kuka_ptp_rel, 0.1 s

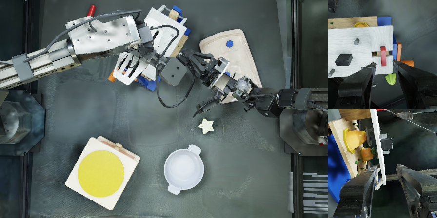R joints -17 12 57 16 -71 -89, 182 -66 147, 52 86 0, 10 -6 99, 30. L joints 20 18 -17 0 89 51, 156 54 189, 0 0 -100, -85 52 0, 25. Camera -7 -7 856, 6 0 -100, 0 -100 0

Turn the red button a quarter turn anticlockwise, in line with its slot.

R: GRIP(30.2)
L: PTP_REL {A1 -0.02, A2 0.09, A3 1.30, A4 0.01, A5 -1.37, A6 -0.04}
L: GRIP(25.0)
